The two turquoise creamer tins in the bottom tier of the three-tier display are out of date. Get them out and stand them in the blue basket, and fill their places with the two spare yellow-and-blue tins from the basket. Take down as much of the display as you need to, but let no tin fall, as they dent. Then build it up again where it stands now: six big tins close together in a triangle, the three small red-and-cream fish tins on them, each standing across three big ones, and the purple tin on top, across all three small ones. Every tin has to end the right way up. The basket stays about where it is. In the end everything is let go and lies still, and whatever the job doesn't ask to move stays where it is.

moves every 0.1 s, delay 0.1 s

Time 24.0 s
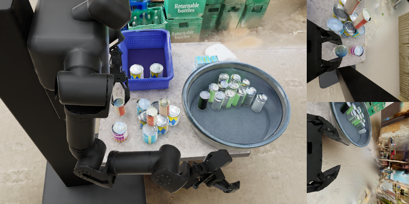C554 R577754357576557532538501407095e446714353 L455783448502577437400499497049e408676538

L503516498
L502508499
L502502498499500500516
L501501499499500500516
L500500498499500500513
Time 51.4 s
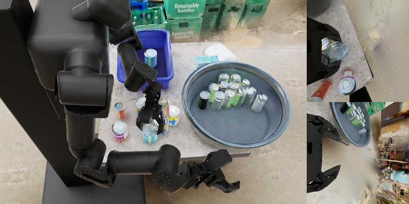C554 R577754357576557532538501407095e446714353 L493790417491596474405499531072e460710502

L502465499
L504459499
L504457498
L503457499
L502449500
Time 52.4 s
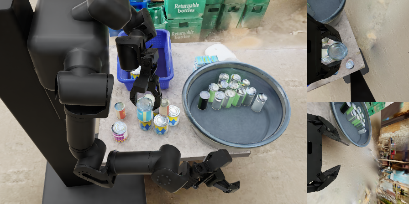C554 R577754357576557532538501407095e446714353 L488743426490596474406500533072e474696514

L485477565500502499490
L486485566500502499490
L487493569500501500490
L490496570500501499490
L492500573501501499490
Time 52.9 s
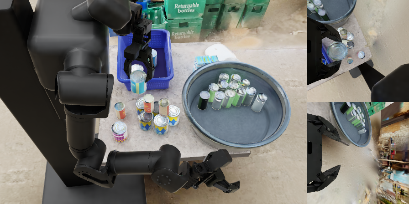C554 R577754357576557532538501407095e446714353 L479737458488596473407499538072e452669543

L493502576502502499490e455358527
L494505581503501499490e469364503
L494508583504501499490e481398486
L491513579503501501490
L490517575503501501490
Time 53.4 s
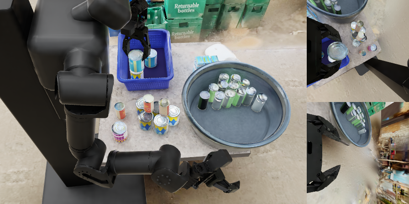C554 R577754357576557532538501407095e446714353 L476740494489596473410501543072e435622551

L491522572502501501490
L491526568501502501490
L493534564
L493540558501501501490
L494550548
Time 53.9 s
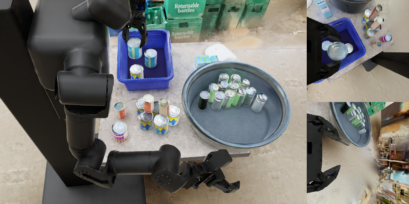C554 R577754357576557532538501407095e446714353 L472755527487596475411500547072e435624551

L496557540
L497559524
L498558514500500500490
L501546505
L503535502
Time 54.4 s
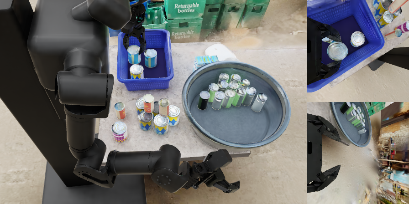C554 R577754357576557532538501407095e446714353 L470784539486596476412499547072e437647554

L504520501
L504509500
L503503501500500499516
L503501501500500499516
L503500500500500500514
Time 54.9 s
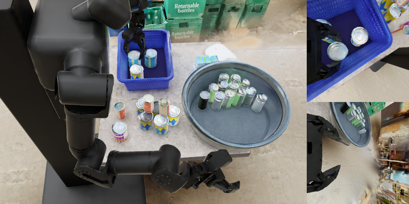C554 R577754357576557532538501407095e446714353 L470790539487596476412500547080e437656553

L502500501500500500507
L503499501
L502499501
L502499500
L502499500
L502499501
L502499501
L502499501
L502499501
L502499501
L502499501
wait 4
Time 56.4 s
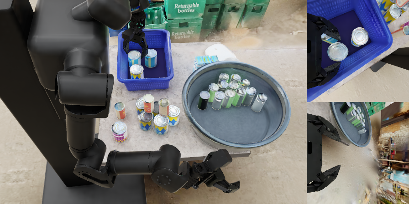C554 R577754357576557532538501407095e446714353 L471790539487596476412500547088e438654553

hold
L501489500
L501477499
L508474489501501500507
L516477476500501500507
L517490454499500500506
L513501444
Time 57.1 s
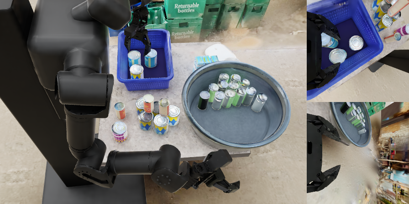C554 R577754357576557532538501407095e446714353 L476780531487597477411499546094e437649554

L500507443
L491508454
L487507474
L490504484
L496502495
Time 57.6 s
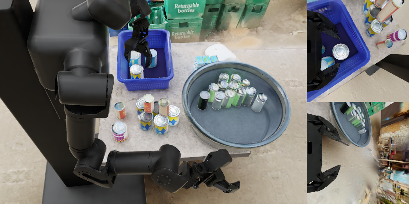C554 R577754357576557532538501407095e446714353 L475782512487596476411500546095e437652553

L497502497
L497502499
L497502499
L498501499
L498501499
L498501499
L498501499
L498501499
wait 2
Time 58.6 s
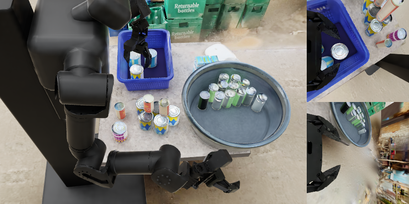C554 R577754357576557532538501407095e446714353 L474783512487596476411500547095e437653553

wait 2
L501508500
L501515501
L499517501
L499516501
L500511500
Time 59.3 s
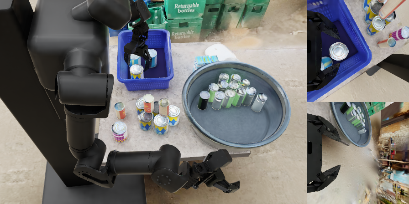C554 R577754357576557532538501407095e446714353 L475789512487596476412500547095e437657552

L500506500
L500503500500501500467
L500502500500501500467
L500500500500500500471
L500500501500500500485
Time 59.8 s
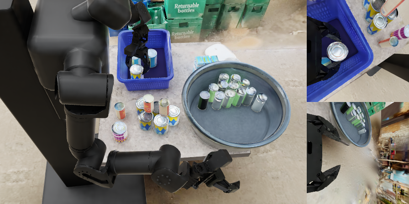C554 R577754357576557532538501407095e446714353 L475791512487596476412500547072e437659552

L500500501500500500490
L500499501500500500490
L500488501500500500490
L500476501
L502456501
L503440500
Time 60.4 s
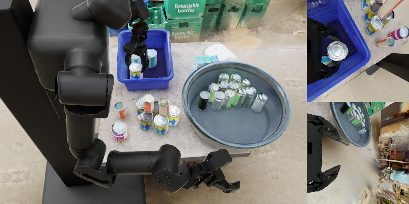C554 R577754357576557532538501407095e446714353 L473782511486596475411499547072e437650553

L502435490
L500436480
L495448460
L495460449
L492474434e506508501
